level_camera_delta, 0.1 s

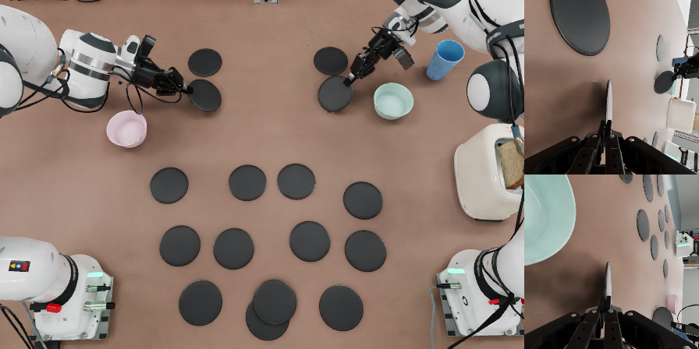R 251 971 678, -65 57 -51, -50 -82 -28, 5. L -240 968 650, 82 57 -3, 57 -82 2, 4. Camera 1032, -1 93 36, 100 2 0

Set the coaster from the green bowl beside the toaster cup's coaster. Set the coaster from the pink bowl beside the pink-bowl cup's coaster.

R499505503502499501517 L501506503500500500518
